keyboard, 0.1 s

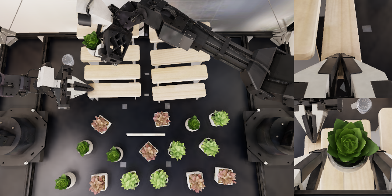R -146 489 261, -68 73 -3, -1 4 100, 51. L -209 647 172, 92 39 2, 2 1 -100, 0. Camera 713, 0 98 21, 100 0 0

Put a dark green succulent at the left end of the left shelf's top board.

R> a2 f1 w11 e5 x22
